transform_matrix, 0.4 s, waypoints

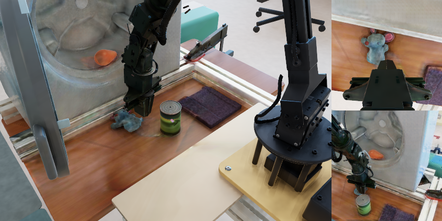R 277 47 42, 7 3 -100, 21 -98 -1, 0. Camera -105 295 417, 60 -48 -64, -63 -78 -1
matrix: 0.975 0.210 0.073 0.277 0.208 -0.978 0.028 0.047 0.078 -0.012 -0.997 0.042; gripper: 0.000

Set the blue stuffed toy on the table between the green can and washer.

matrix: 0.999 0.048 0.012 0.288 0.048 -0.999 0.002 0.074 0.012 -0.002 -1.000 0.058; gripper: 0.049
